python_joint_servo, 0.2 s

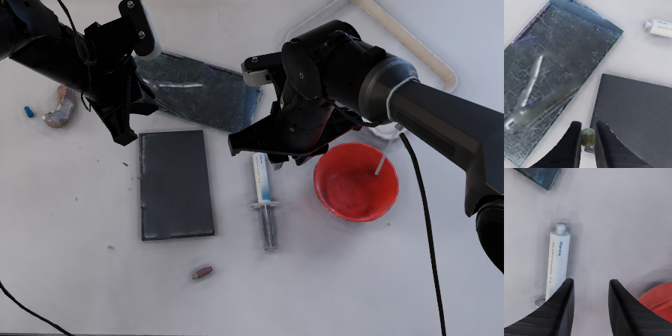R joints 27 114 -78 3 58 16, 311 -74 56, 0 3 -100, 27 -96 -3, 24. L joints -16 108 -68 -43 45 85, 368 114 86, 15 -48 -86, -94 -34 3, 10. Camera 4 8 704, 41 -5 -91, 2 -100 6
right.servo_j([0.469, 1.988, -1.365, 0.059, 1.005, 0.276])
right.gripper.move(0.024)
left.servo_j([-0.280, 1.891, -1.187, -0.744, 0.791, 1.477])
left.gripper.move(0.010)

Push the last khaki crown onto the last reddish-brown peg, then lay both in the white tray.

right.servo_j([0.528, 1.951, -1.339, 0.040, 0.991, 0.118])
left.gripper.move(0.004)
